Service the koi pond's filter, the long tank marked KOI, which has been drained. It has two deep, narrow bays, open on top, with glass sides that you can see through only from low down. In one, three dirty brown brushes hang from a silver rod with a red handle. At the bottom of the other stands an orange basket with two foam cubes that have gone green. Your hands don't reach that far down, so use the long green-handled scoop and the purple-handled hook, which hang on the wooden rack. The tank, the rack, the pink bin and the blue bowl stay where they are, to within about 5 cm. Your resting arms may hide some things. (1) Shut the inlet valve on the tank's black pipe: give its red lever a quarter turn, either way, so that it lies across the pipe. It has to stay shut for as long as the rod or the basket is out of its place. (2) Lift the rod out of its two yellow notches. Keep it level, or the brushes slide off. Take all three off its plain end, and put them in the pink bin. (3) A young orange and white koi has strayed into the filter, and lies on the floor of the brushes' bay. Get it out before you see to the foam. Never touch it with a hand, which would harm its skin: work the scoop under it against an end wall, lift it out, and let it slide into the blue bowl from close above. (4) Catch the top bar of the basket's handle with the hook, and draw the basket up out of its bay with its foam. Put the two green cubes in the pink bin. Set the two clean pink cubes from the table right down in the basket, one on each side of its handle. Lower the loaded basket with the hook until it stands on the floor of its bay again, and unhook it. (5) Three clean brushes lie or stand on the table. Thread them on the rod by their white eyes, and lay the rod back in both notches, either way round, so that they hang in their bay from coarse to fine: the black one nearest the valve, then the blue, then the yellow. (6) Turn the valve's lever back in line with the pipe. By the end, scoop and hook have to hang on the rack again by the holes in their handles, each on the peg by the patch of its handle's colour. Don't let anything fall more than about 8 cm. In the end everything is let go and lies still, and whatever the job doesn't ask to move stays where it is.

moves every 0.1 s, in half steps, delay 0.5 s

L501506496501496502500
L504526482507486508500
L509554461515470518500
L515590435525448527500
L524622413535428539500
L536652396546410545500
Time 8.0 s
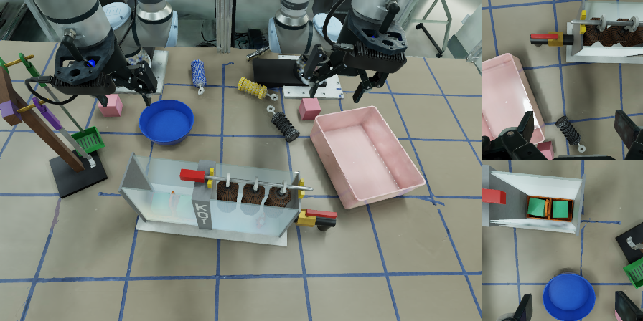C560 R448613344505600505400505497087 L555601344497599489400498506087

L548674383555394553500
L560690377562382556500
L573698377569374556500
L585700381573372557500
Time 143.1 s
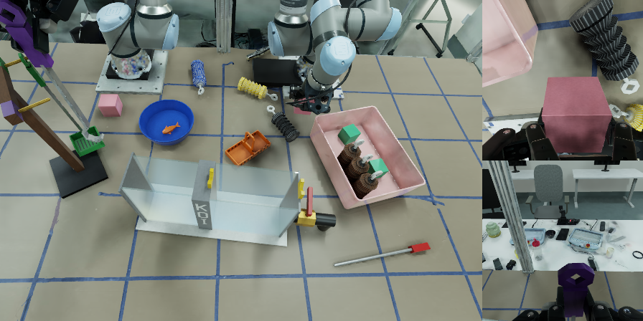C560 R438559320505555416400500493023 L562667405507593537401501516058

L379402409500550500490
L376400408500552500490
L405424430500540500490
L405424430500540500490
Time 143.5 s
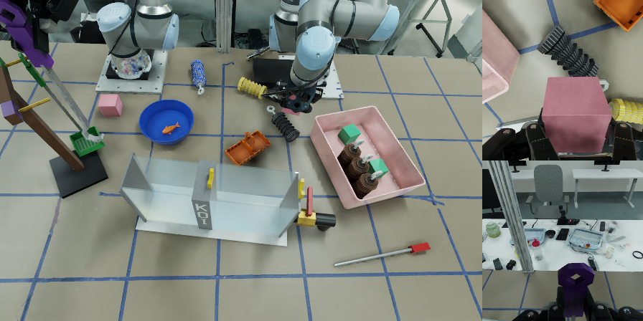C560 R438559320505555416400500493023 L552659397512593535404501529058

L403422428502540499490
L394416421502544499490
L387408415502546499490
L391414420500544500490
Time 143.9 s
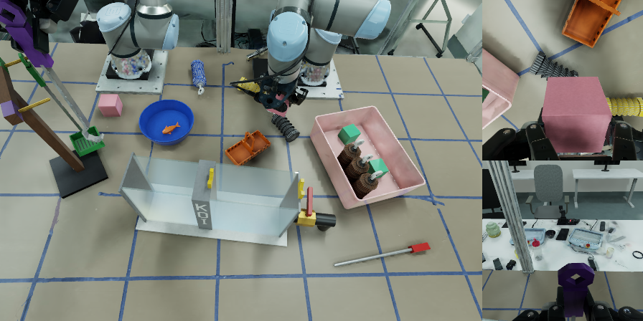C560 R438559320505555416400500493023 L538647386519593532413501549058

L399420425500542500490
L419436439500534500490
L437450452500526500490
L457466468500518500490
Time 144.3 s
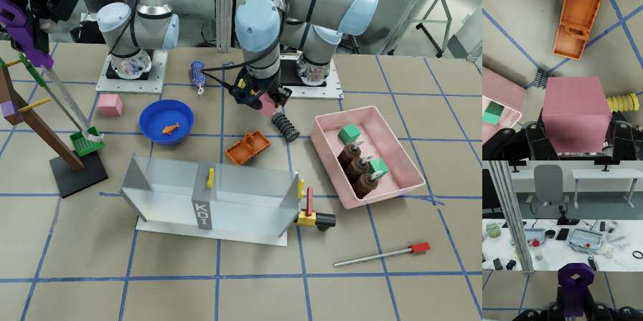C560 R438559320505555416400500493023 L527637377524593529422501563058

L474480481500510500490
L486490490
L494496494
L497498497
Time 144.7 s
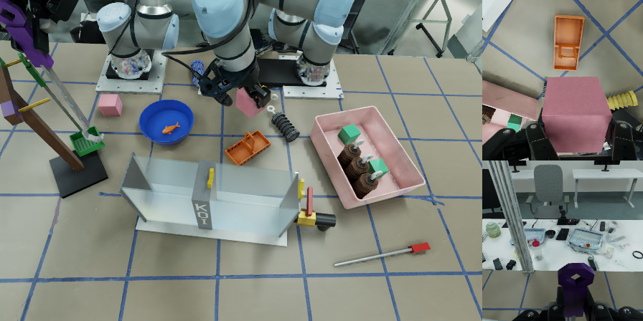C560 R438559320505555416400500493023 L516628369528593524433501574058

hold
hold
hold
L499518496
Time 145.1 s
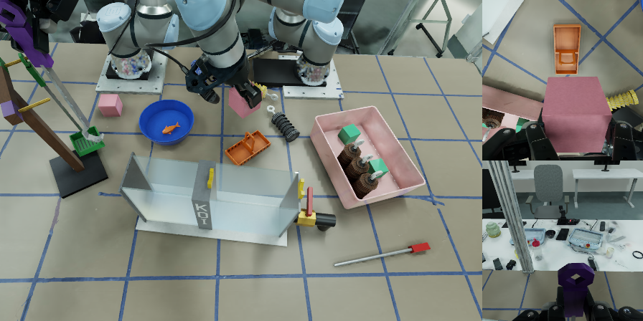C560 R438559320505555416400500493023 L512626367529593523436501577058

L494560489
L491620480
L488684479
L491736482
L498766494
L501712502
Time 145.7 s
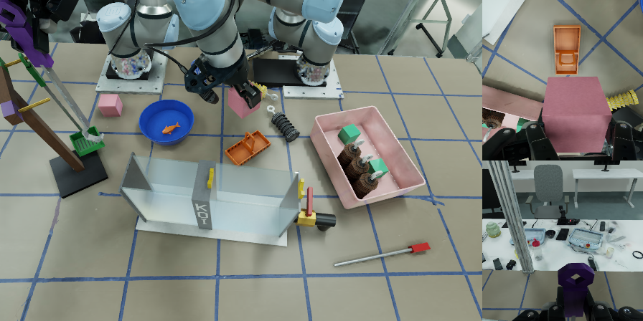C560 R438559320505555416400500493023 L512626366529593523436501577058

L507706514
L512682521
L512650523
L510606518
